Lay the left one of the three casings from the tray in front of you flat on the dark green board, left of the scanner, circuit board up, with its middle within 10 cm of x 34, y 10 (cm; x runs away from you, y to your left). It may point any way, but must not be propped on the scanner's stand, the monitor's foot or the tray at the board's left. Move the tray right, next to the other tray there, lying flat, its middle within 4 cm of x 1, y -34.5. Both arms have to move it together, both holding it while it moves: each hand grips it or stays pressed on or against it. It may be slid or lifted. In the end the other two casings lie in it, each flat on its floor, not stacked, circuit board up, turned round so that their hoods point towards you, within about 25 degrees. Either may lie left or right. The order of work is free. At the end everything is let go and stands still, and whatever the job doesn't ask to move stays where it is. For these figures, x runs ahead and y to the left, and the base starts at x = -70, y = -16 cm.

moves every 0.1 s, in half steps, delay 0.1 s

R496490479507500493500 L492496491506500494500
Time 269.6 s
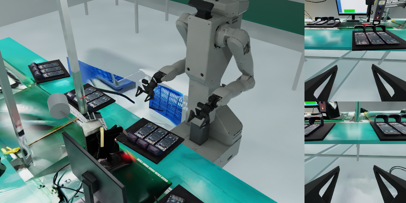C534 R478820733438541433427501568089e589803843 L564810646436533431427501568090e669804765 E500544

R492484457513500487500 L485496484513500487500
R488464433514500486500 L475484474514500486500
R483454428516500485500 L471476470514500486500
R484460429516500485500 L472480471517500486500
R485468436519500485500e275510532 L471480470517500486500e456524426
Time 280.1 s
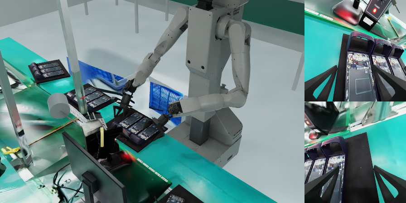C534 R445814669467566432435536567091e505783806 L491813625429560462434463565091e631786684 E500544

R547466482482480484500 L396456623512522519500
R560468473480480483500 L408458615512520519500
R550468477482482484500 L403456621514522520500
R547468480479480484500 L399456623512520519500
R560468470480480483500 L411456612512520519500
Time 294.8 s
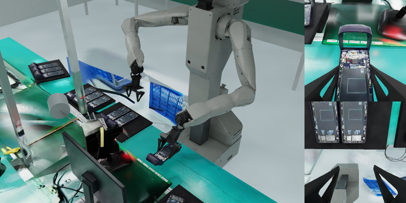C534 R467808714485597482429502571090e460724826 L514808575453571448427501568075e634765657 E500544

R507492499501498501500 L487484460
R500488492 L495486472
R501492496 L495494480
R506494497 L490500487
R507498502501500499500 L489498486
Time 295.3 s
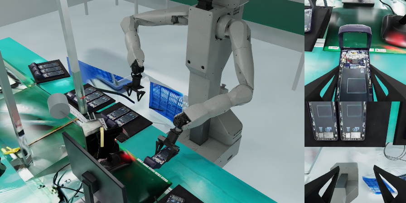C534 R468807715485597483429501571090e458720825 L511807568452571448427500568075e629761654 E500544

R507498502 L493498484
R503494497 L493494481500498500500e489480488
R503494494500498500500 L493494481e488480487
R506496497 L495490483
R504496499 L502490484
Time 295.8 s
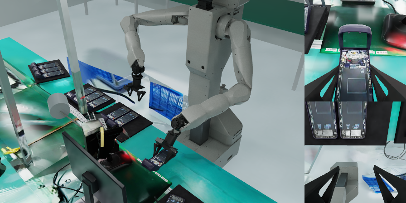C534 R469808716485598484429501570090e458720825 L509808566453571449426500568075e626759652 E500544

R504496499 L502496493
R503498497 L501498496
R501498499 L503498497
L503496497
R504498499 L503496497
R504498499 L503498497
L503498497
L503498497
L501498496
L503498497
R501496499 L503498497
L501498499
hold
L501496499
L501496499
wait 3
B505500499
B510500499
B515500500
B518500500
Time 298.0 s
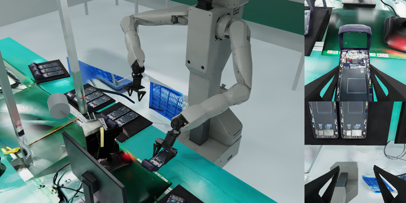C534 R469808715486598484429501570090e457719824 L508807564453571448426500567075e624759651 E500544

B519500500
B519500500
B519500500
B519500500
B519500500
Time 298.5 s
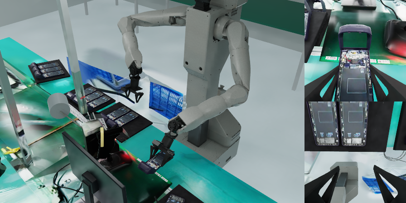C534 R465808711486598484429501570090e453719820 L504807560453571448426500567075e620759647 E500544

B519500500
B519500500
B519500500
B519500500
B519500500
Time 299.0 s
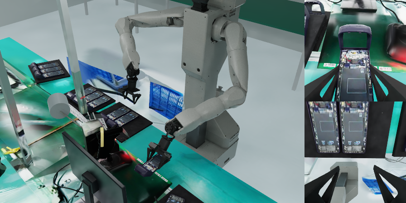C534 R461808706486598484429501570090e449719815 L500807556453571448426500567075e616759643 E500544

B518500500
B518500500
B518500500
B519500500
B519500500
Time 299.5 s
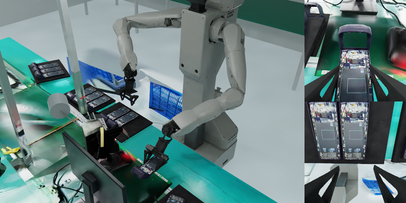C534 R457808702486598484429501570090e445719811 L496807552453571448426500567075e612759639 E500544

B519500500
B519500500
B519500500
B519500500
B519500500
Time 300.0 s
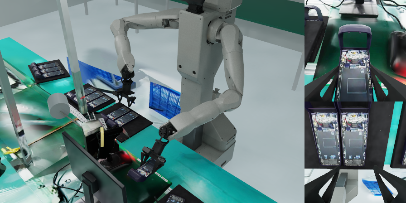C534 R453808698486598484429501570090e441719807 L491807547453571448426500567075e608759634 E500544

B519500500
B519500500
B519500500
B519500500
B519500500
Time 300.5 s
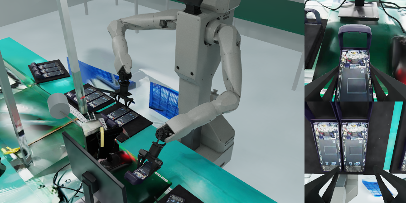C534 R448808694486598484429501570090e437719803 L487807543453571448426500567075e604759630 E500544

B519500500
B519500500
B519500500
B519500500
B519500500
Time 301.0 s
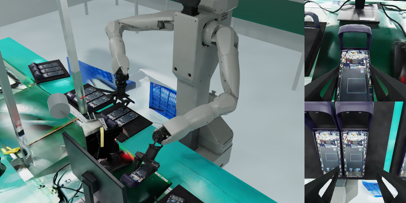C534 R444808689486598484429501570090e433719798 L483807539453571448426500567075e600759626 E500544

B519500500
B519500500
B519500500
B519500500
B519500500
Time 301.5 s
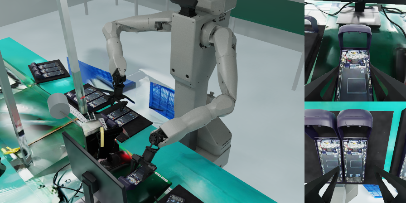C534 R440808685486598484429501570090e429719794 L479807534453571448426500567075e595759622 E500544

B519500500
B514500500
B509500500
hold
hold
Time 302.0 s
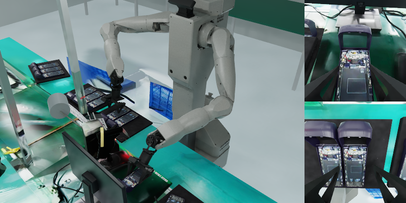C534 R437808682486598484429501570090e425719791 L475807531453571448426500567075e592759618 E500544

hold
hold
R500508500 L501508499
R500514497 L501516499
R501518499503502500500 L501518499
R503516500 L501514501
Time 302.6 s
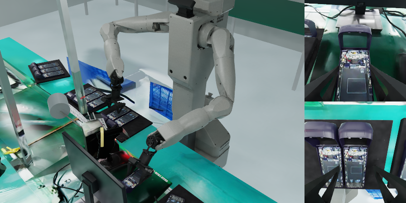C534 R437808681485598484428501570090e425720790 L476808530452571447426500567075e592759618 E500544

R501514499 L499514504500498500500
R501514499 L496512504
R500516500e507520502 L496514504
R501514499e508522503 L499514501
R504514504 L500506500
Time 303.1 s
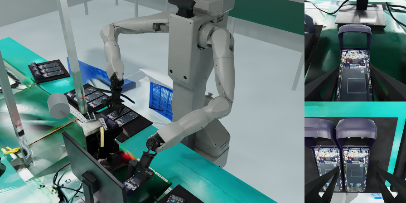C534 R437812680486598485429500570090e426722789 L476812530453571447425500566075e591760619 E500544

R504506504
L497498503
L497498503
L497498503
L497498503
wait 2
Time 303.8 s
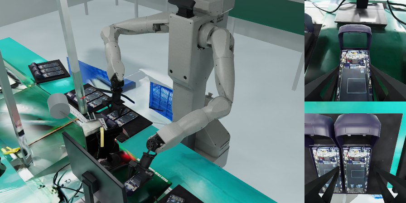C534 R438813681486598485429501570090e426724789 L476813530453571447425500566075e591760619 E500544

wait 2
R496504501 L501502499
R492508500 L501506499
R494514500 L500508500
R500520500e511528506 L500508500
R504520501e513532507 L499504501
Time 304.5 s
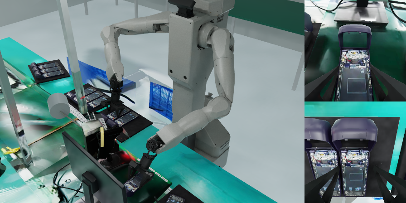C534 R436815680485598485429500570090e426725789 L476815530453571447425500566075e590760619 E500544

R507522507 L500504500
R504520513
R500516508 L501502499
R497520511501502501495 L501504499
R494522514503502500495
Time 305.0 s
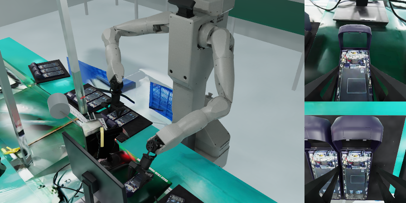C534 R436816679486598484429501570088e428729790 L476815530453570447425500567075e590760620 E500544

R494520514 L499502501
R493518515e508514509
R494518517504502501494e508514509 L500502500500500500516
R494520517503502503494 L501502501500500500516
R493518518503502503488 L501502501501500499512
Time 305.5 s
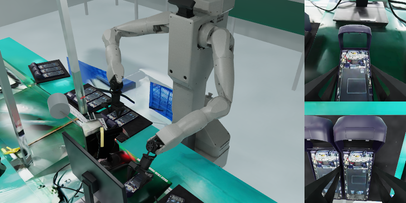C534 R436817679486598483428502570080e429730790 L475815530452570446425500566084e590760620 E500544

R500514514504502499488
R498502507503502500488
R497502506501502501494
R496502507501502501494
R497502506503500500494 L501490501
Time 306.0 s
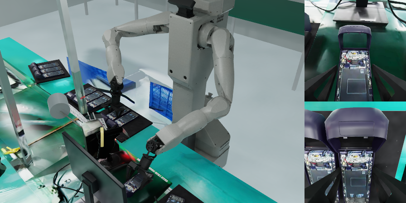C534 R436819680486598484429501570075e429731790 L475816530452570446425500566090e590760620 E500544

R497502506503500500504 L500480503
R496496507 L501462499
R496490507 L503448497
R496482507 L517442503
R497474506 L528442512
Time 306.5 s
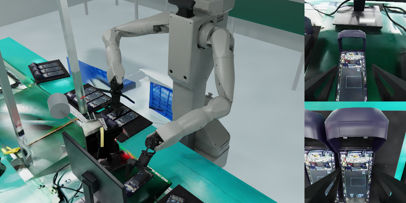C534 R436819681486598485429500570075e428730790 L474809531453570447426500567090e591760619 E500544

R494454503 L522470512
R493440498 L517502506
R489434491 L513512502
R485442487494502503500 L506508503e511488492
R489456491 L504502499e509486489
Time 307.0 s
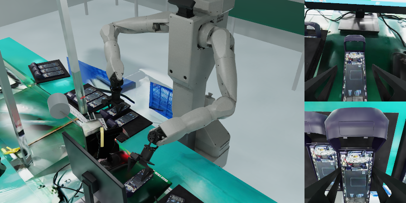C534 R436811682486598487429499570075e425721789 L477804533453570447426500567090e596759618 E500544

R497470500 L504490493
R500476503 L506482486
R494472497 L504486487
R492470494 L503492494
R496474496 L501492496
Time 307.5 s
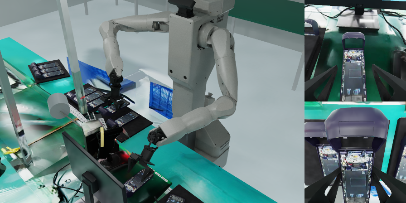C534 R436805682486598486429500570075e424715789 L477805534453571448426500567090e597758617 E500544

R499476499 L501494496
R499482501 L503494494e507486490
R497488503 L501494496e507486490
R497492503 L503488492
R499492501 L503486489
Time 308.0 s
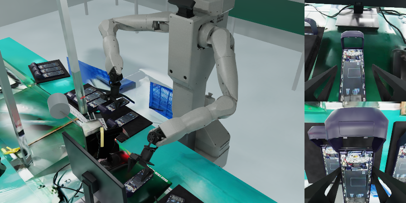C534 R436803682486598485429500570075e423713790 L477805535453571448426500567090e597757616 E500544

R500494500 L503490492
R500494500 L503492494
R497494500 L503492494
R499494499 L503492494
R499492499 L504492493
R499492499 L504494493
R499494499 L504494493
R499492499 L503492494
R499492499 L503492494
R499494499 L503492494
R499494499 L503492494
R499492499 L503494494
R497492500 L503494494
R499494499 L501494496
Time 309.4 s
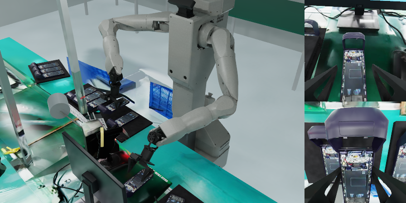C534 R436802682486598485429500570075e423713790 L477804534453571447426500567090e597757616 E500544

R499492499 L500494497
R499492499 L500494497
R499494499 L501496499
R499494499
R499492499
R497492500
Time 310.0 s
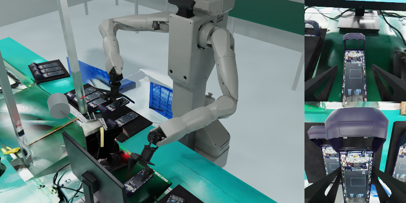C534 R436802682486598485429500570075e423713790 L478804533453571447426500567090e598757616 E500544

R499494499
R499494499
R499494499500492500500 L515490516
R499492499500482500500 L531480532
R497492500499472501500e508522523 L546478545
R496490501497470500500e511528528 L557486550
R498498507499474499500e512526527 L547494543
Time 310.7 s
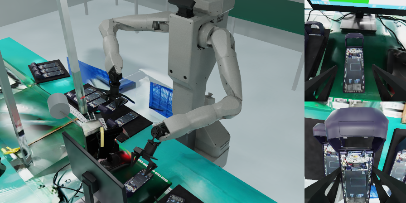C534 R435800680486598482419499559075e424714791 L483798539452569446425500566090e606757616 E500544

R505510517503476497500 L547496543
R505506511503470497500 L552494548
R500496503500476500500 L543494545
R493488498499476501500 L549500542e564486502
R496490499500470500500e504506513 L553498546e568482504
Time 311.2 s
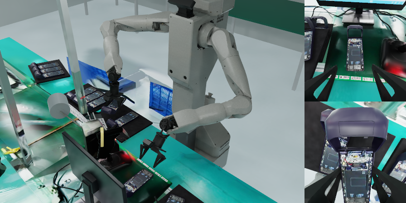C534 R436802682492598481407500537075e425717795 L493796550452570447425500567090e621758618 E500544

R496490501500476500500e504506513 L546494539
R496496504500478500500 L547500540
R500504511501472499500 L553498546
R493492504500478500500 L546500545
R485478493497476503500 L550502540
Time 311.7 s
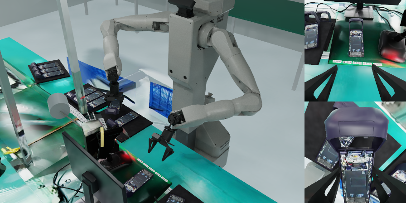C534 R438804684499598481401501513075e425715795 L505795560452570447426500567090e635754619 E500544

R485474487494470503500 L554498545
R489478488494474503500 L546496542
R494488494499472501500 L542502535
R497494500500466500500 L539500532
R494492497499462501500 L524500524e528496515
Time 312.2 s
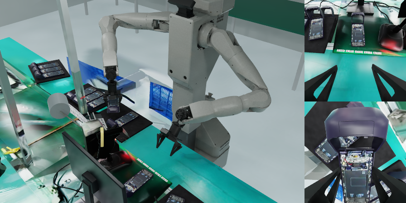C534 R437802684503598480401501487075e423708795 L515794569453570447425500567090e646750621 E500544

R493488493496462501500 L513502510e513504510
R496490496497462500500 L501506504
R496492499500462500500 L498508510
R496492499500462500500 L498504507
R499492496497460500500 L499504504
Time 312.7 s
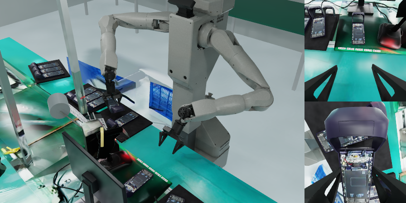C534 R436802684510598483412501453075e423707794 L518793570452570447425500566090e649750622 E500544

R499492496497460500500 L499504504
R499492499500460500500 L499502504
R497492497500462500500e501512496 L497502506
R500492497499460499500e503516497 L497502506
R503500500499460499500 L497502506
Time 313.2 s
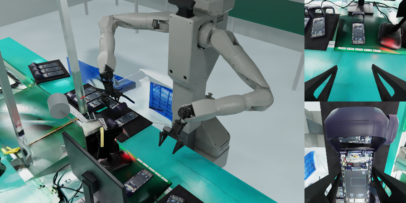C534 R435800683515598486435499424075e423708792 L518793570453570447425500566090e649750622 E500544

R505508511501462499500 L499502504
R501498501500462500500e503518494 L499502504
R497490497500460500500e504528496 L499502504
R499496499500458500500
R505508511503460497500
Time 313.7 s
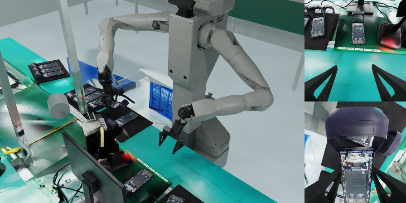C534 R435799683518598491466498406075e423712791 L517793571452570447425500566090e649750622 E500544

R506504506501460499500e506526494
R501496501500460500500e507534496
R500496500500458500500
R508508511504458499500
R506502506501460499500e506526492
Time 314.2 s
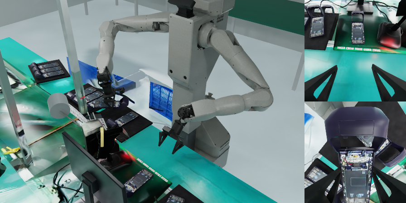C534 R435801685520598500502499400075e424717789 L517793571452570447425500567090e649750623 E500544

R500494500500460500500e507532493
R500496500499458499500
R506508509503458497500
R503504506504460499500
R499498501501460501500e503514489
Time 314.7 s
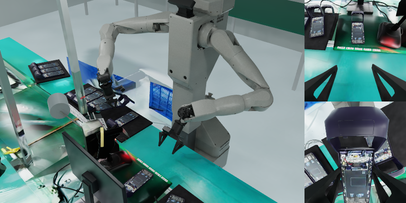C534 R436801686520598508538500407075e425721787 L517793571452570447425500567090e649750623 E500544

R499508499499460501500e506520489
R501526499499460499500
R504558507503464497500 Le501506507
R506570503501470499500 Le501506507
R506546500501482499500
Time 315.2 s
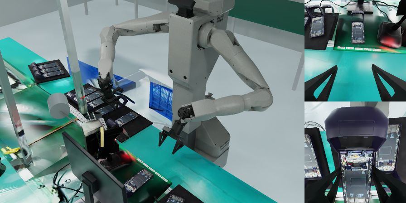C534 R434808686515598513567500426075e426725783 L517794571453570447426500567090e649750623 E500544

R507540502501494499500
R501542499 L501496499
R497532497 L501496499
R500520500e509518497
R501506501501500499516 L501496499
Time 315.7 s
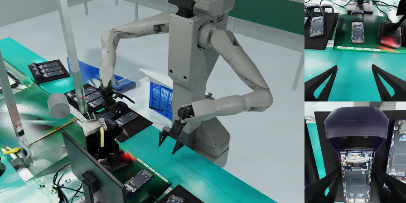C534 R434819686514598515570501429075e427730781 L517794571453570447425500567090e649751623 E500544

R504502501501498499516
R503498503500498500511
R499494504
R499486504
R499476501
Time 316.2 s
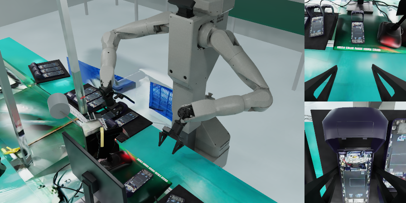C534 R435819685515598514571500430089e428731781 L517794571453570447425500567090e649751623 E500544

R499464501
R494456503
R512458486501502499500
R530462468503502497500
R546474450504500496500
